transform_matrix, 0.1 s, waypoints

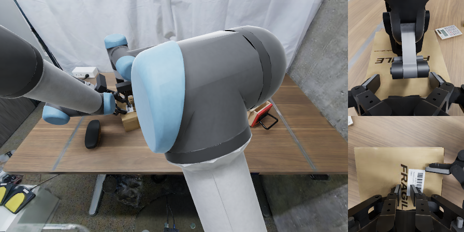R 592 223 105, 0 -1 -100, -38 92 0, 19. L 581 262 96, 25 -66 -70, -93 -36 0, 85. Camera 10 24 622, 69 0 -72, -1 -100 -1
right matrix: -0.924 -0.383 -0.003 0.592 -0.383 0.924 -0.005 0.223 0.004 -0.004 -1.000 0.105; gripper: 0.019
left matrix: 0.255 -0.933 0.254 0.581 -0.657 -0.359 -0.663 0.262 0.710 0.002 -0.705 0.096; gripper: 0.085

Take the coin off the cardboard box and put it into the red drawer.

right matrix: -0.920 -0.393 -0.004 0.579 -0.393 0.920 -0.004 0.218 0.005 -0.003 -1.000 0.106
left matrix: 0.259 -0.931 0.257 0.581 -0.657 -0.365 -0.660 0.262 0.708 0.002 -0.706 0.097
